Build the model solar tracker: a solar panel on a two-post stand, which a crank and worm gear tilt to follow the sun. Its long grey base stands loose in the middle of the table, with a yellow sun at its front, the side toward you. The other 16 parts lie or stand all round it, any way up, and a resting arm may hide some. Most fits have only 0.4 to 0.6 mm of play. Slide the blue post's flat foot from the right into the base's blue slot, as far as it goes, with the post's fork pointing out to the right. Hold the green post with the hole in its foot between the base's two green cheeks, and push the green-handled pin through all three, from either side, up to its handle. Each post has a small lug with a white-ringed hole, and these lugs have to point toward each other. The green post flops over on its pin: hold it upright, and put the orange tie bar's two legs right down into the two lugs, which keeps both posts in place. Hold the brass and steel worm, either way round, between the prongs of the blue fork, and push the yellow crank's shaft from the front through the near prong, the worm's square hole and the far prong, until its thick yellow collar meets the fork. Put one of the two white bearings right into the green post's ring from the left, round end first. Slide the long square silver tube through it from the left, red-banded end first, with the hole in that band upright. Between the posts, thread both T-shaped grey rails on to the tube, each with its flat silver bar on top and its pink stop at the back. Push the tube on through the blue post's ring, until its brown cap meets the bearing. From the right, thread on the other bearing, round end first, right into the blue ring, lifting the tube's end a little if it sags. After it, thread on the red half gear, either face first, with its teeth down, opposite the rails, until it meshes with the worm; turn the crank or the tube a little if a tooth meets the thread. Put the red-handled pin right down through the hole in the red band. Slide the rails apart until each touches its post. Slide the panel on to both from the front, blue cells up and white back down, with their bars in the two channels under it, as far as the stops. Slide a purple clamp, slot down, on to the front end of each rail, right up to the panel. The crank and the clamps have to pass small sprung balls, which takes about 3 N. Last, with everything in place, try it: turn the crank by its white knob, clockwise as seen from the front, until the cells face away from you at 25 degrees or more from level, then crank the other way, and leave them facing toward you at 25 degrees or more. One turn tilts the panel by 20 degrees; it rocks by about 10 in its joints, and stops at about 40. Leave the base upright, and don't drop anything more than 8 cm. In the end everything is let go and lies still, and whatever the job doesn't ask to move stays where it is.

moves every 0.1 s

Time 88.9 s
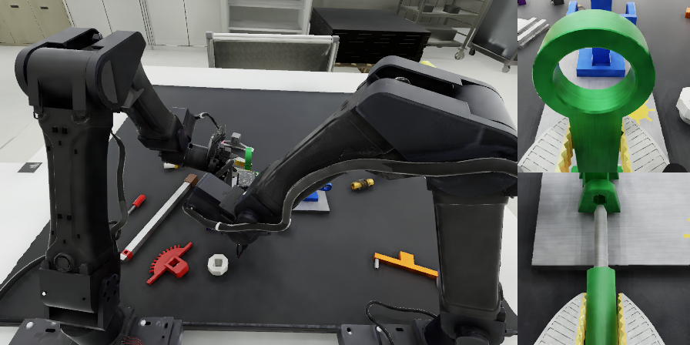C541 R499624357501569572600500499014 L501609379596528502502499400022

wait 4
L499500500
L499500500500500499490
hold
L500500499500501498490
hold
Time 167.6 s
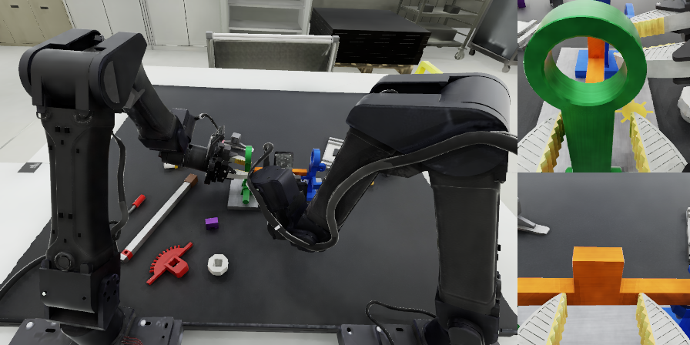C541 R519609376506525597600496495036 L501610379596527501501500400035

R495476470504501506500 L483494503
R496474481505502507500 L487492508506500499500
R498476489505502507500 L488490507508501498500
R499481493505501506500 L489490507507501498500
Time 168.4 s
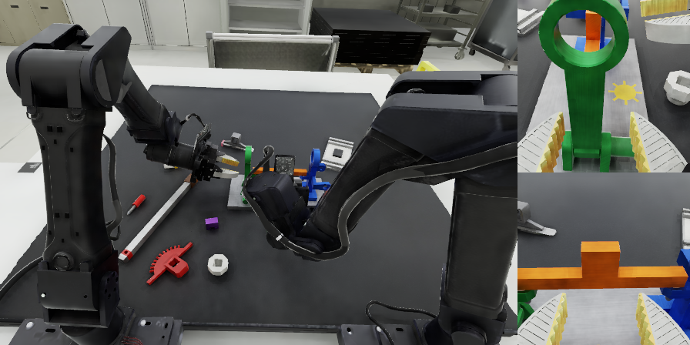C541 R518605369506523597600500494036 L493609378596529501502496400036

R498491497502500503500 L490492507506501497500
R500497499 L491493508506501497500
L494493508506500498500
L496494508506500498500
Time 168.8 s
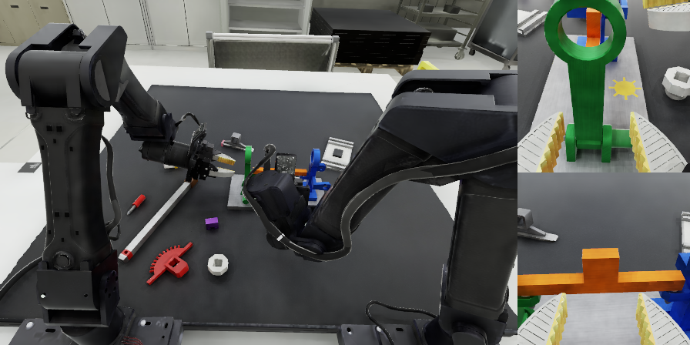C541 R518603369506522597600501494036 L491608378596529500501497400036

L498494506504500498500
L498494506504500498500
L498494506504500498500
L498494506503500498500
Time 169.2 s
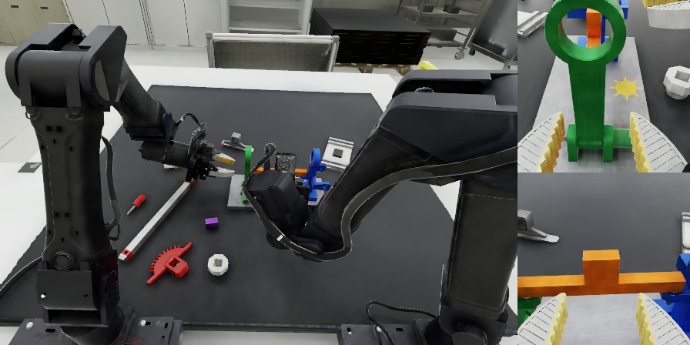C541 R518603369505522597600501494036 L491608379596528501501499400036

L498495506503500498500
L499497504
hold
hold
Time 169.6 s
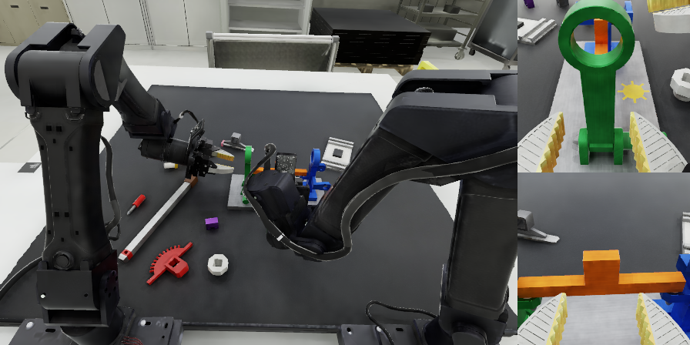C541 R518603369505522597600502494036 L490607380596527502501502400036

hold
hold
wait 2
R495488500498500500500
R490476499497501500500
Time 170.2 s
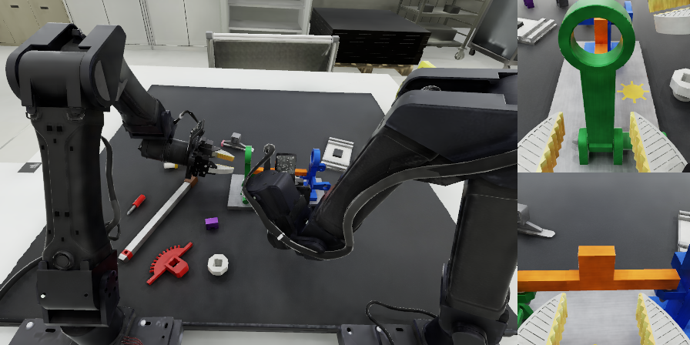C541 R519604368506523597600498494036 L490607380596527501501502400036

R488462514493505506500
R487453529490509512500
R496460537489512517509
R507471542488515519509
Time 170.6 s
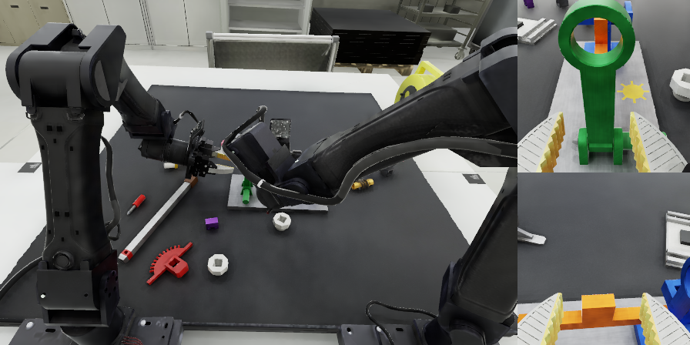C541 R518592375516538591599494486042 L490607380596527501501502400036

R515485538486515518510
R518491535486516518506
R519498530487515517505
R519504527487515515500
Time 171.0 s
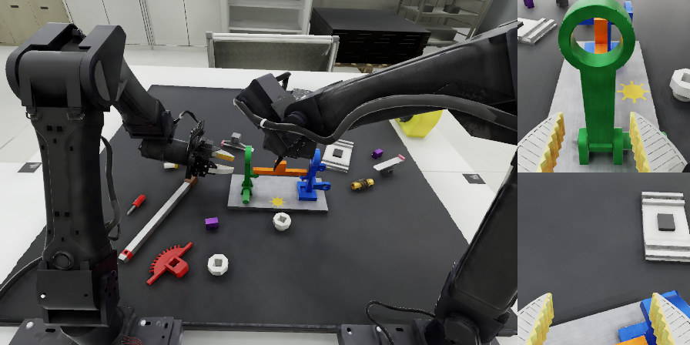C541 R527588384525555580595503469051 L490607380596527501501502400036

R520509522487515513500
R521510521487515512500
R523510519488516513500
R525511517488517512500
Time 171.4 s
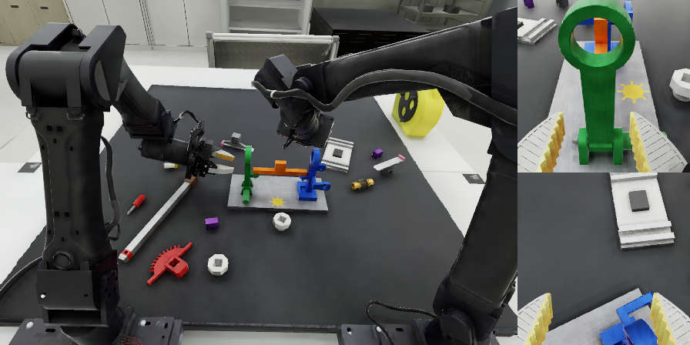C541 R536589389531568566588506453052 L490607380596527501501502400036

R527512515488518512500
R528514514487519513500
R529515512488520513500
R529517510488521513500
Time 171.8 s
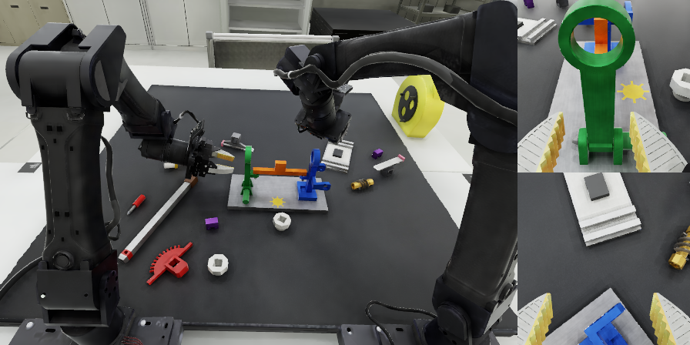C541 R548592391535580549576506436052 L490607380596527501501502400036

R529518507488521512500
R529520506488521512500
R529522505489521512500
R529524504489521512500
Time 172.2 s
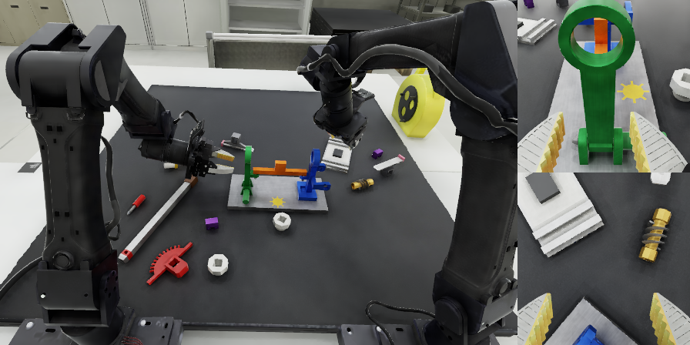C541 R558597392535589531560504420052 L490607380596527501501502400036

R529528501489521512500
R529531500489522511500
R525534498490519510500
R519534498492516508500
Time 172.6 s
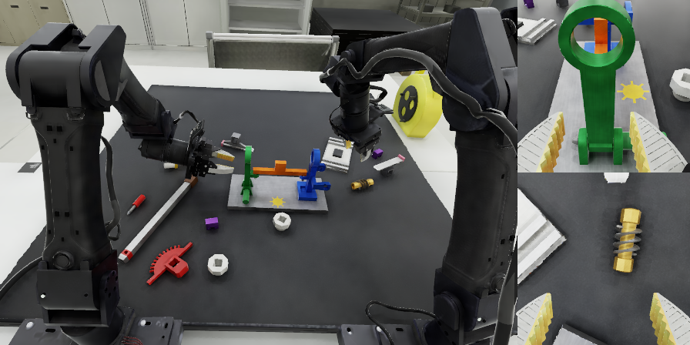C541 R568605391530594515542501409052 L490607380596527501501502400036

R515531497493512507500
R513530496493510505500
R510526495494507503500
R508526494494505502500
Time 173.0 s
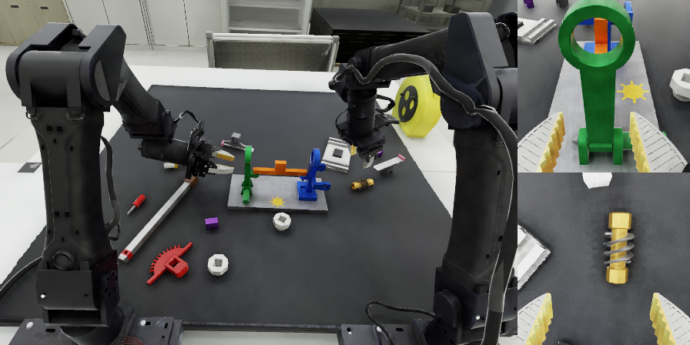C541 R571610391526596510534500406052 L490607380596527501501502400036

R507525494495504501500
R508525494495504501500
R509524493495504500500
R508523494495503500500
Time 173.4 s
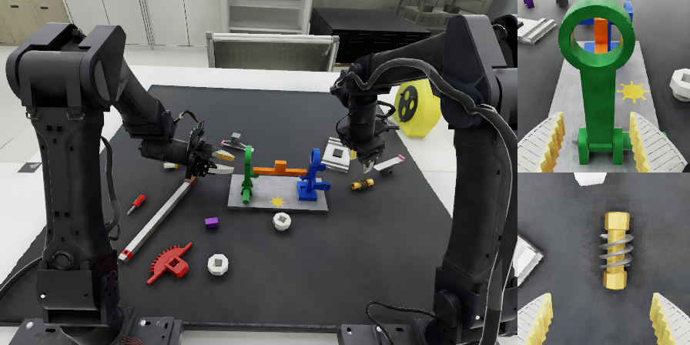C541 R572613390526596509533500406052 L490607380596527501501502400036

R508522494495503500500
R508523494495503500500
R508521494495503500500
R507518494495503500500
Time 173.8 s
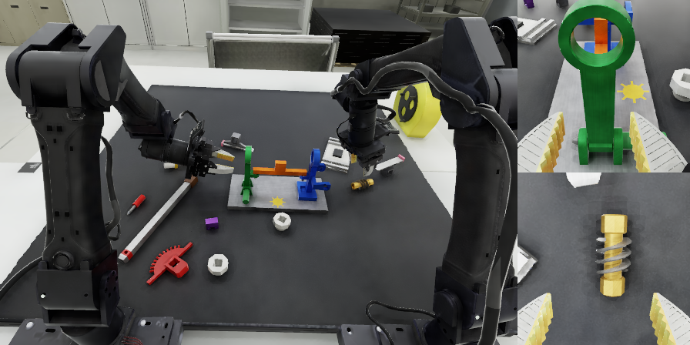C541 R573615390525596509532500405052 L490607380596527501501502400036

R506516495495502500500
R505515495495502500500
R505515495495502500500
R506515496496502500500
R505511497496502500500
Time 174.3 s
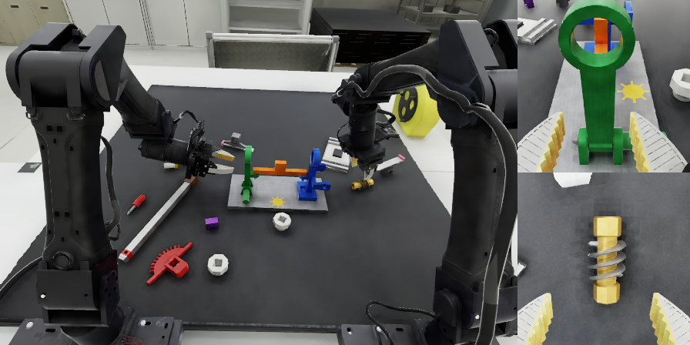C541 R573618389525597506532498405052 L490607380596527501501502400036

R503506498
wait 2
R499498501
R500498501
R499498502
R499498502
R499498502
R499498502
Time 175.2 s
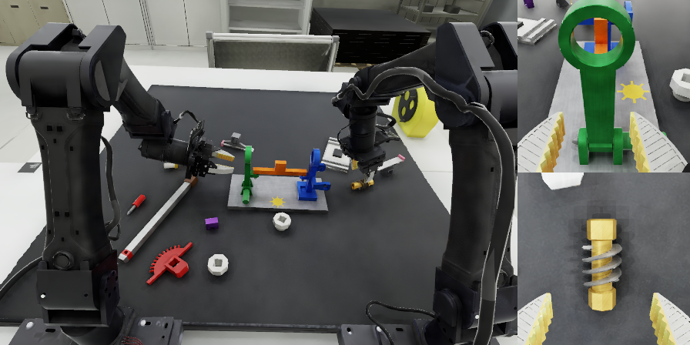C541 R574620388525597504530496405052 L490607380596527501501502400036

R499498502
R500499501
R500499501
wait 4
R502496499500500505500
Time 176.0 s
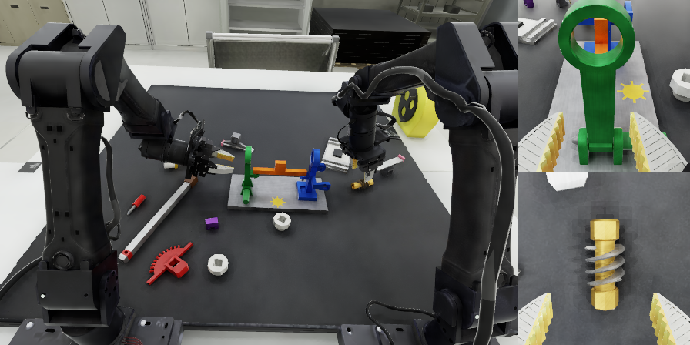C541 R574619389525597504530496405052 L490607380596527501501502400036

R505492499500500509500
R508491499501499515500
R508490500503498517500
R505489499504497517500
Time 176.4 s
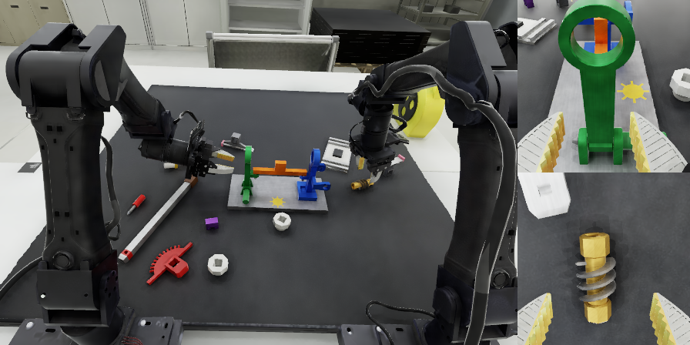C541 R578620388515599501527497404052 L490607380596527501501502400036

R501492499504496514500
R498497498504495511500
R498501497504496509500
R499501496504496508500
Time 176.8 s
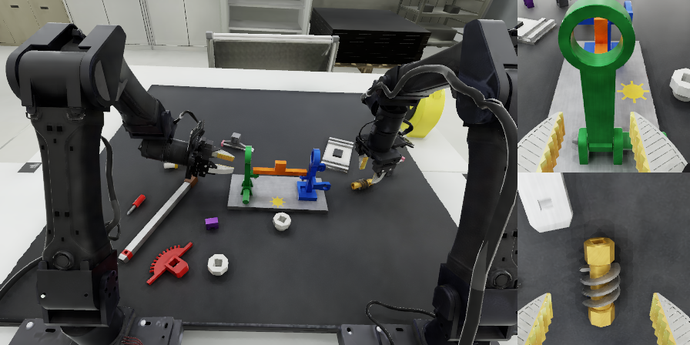C541 R579621389502600504528503404052 L490607380596527501501502400036

R499497497503497506500
R498493497503497504500
R497492498503497502500
R498492498503498501500
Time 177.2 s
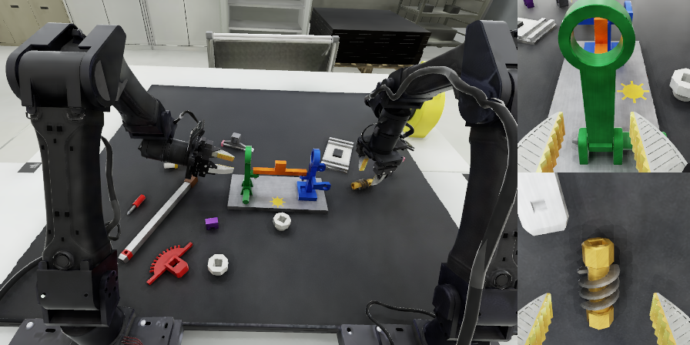C541 R579622389499600504529505404052 L490607380596527501501502400036

R499492498503498501500
R499492498503498501500
R499493499503498501500
R500496499
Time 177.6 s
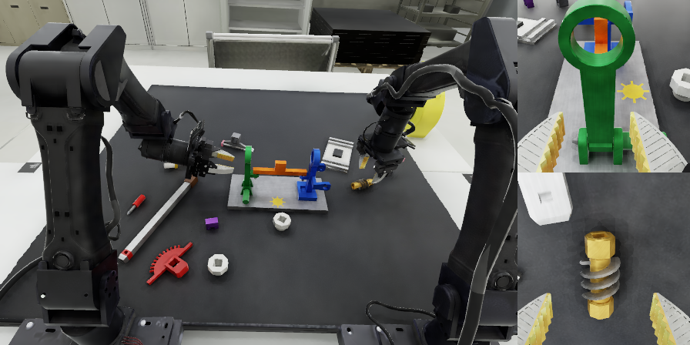C541 R578619389498600507530507405052 L490607380596527501501502400036

hold
hold
hold
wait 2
R499508502
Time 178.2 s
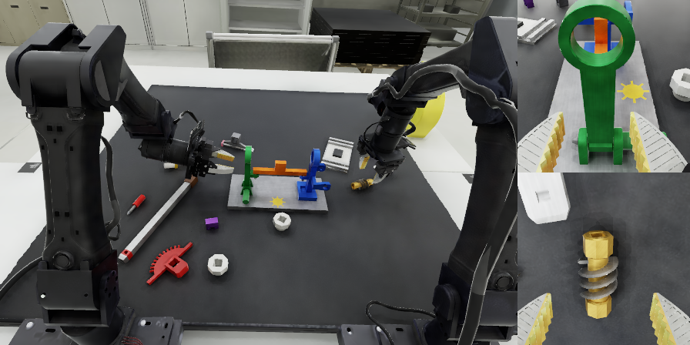C541 R579620388498600507531508405052 L490607380596527501501502400036

R499515503
R499518501
R498521498
R498523496496500499500
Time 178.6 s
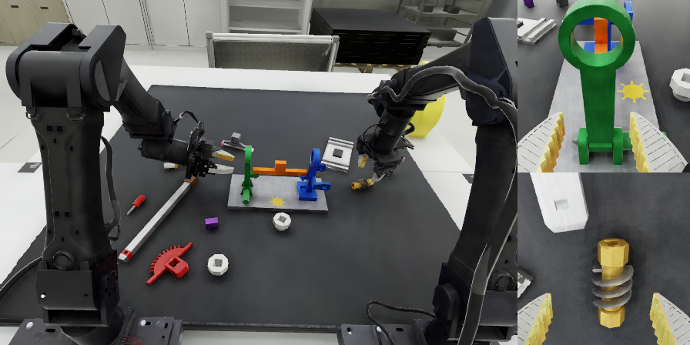C541 R579621390498599512531512406052 L490607380596527501501502400036

R498525496495500499500
R498525494495500499500
R498524495495500500500
R498523495495500500500
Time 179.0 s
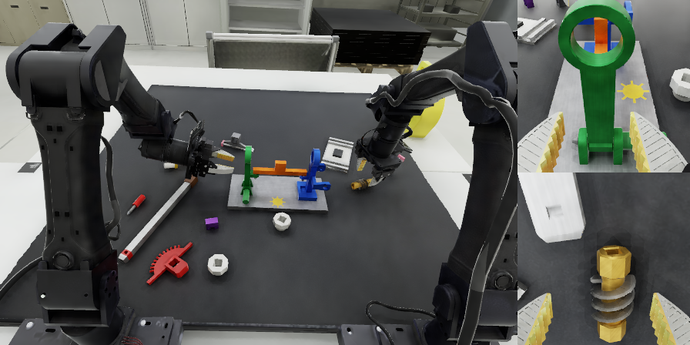C541 R579624391498599512531512406052 L490607380596527501501502400036

R497524495495500500500
R498522494495500500500
R498519494495500499500
R498516494496500499500
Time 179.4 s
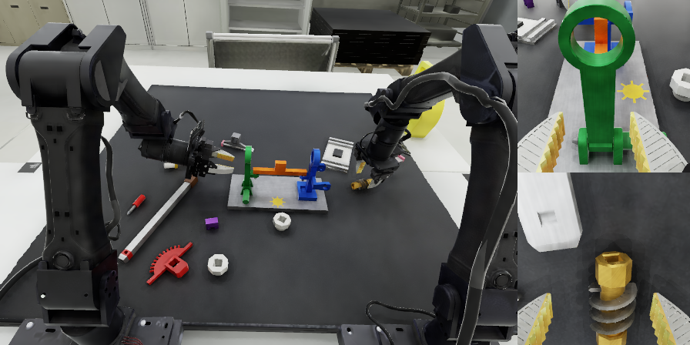C541 R579626391498599511531512406052 L490607380596527501501502400036

R498515495496500499500
R498515494495500500500
R497514495496500500500
R498511496496500500500
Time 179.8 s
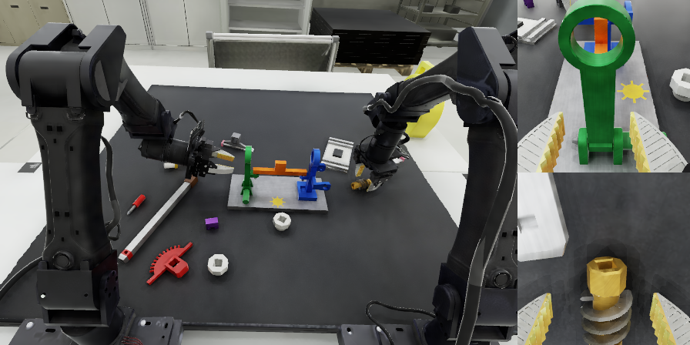C541 R579629390498600509531509405052 L490607380596527501501502400036

R499506498
R499502500
hold
R499498501
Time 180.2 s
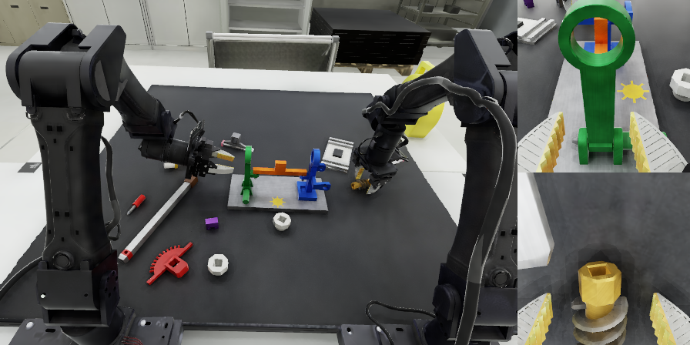C541 R579630389497600507531508405052 L490607380596527501501502400036

R499498502
R499498503
R499498503
R499498503
R499499502
hold
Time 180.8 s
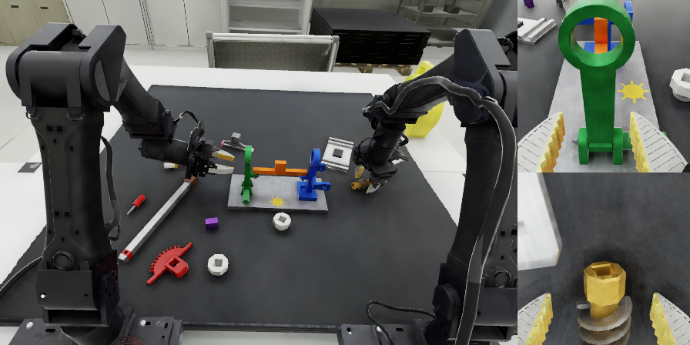C541 R579630390498600508530508405052 L490607380596527501501502400036

hold
R500500500501500500460
R500500500501500500460
R500500499500500500469
